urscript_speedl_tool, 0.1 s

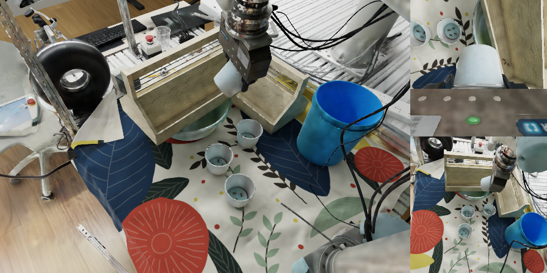R 88 423 528, -2 99 12, -40 -12 91, 80. Camera 705, 1 79 61, 100 -1 0

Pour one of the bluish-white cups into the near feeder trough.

speedl(in_tool([0.003, -0.243, 0.390, 0.49, -1.11, 0.08]), a=5)
rq_move(166)
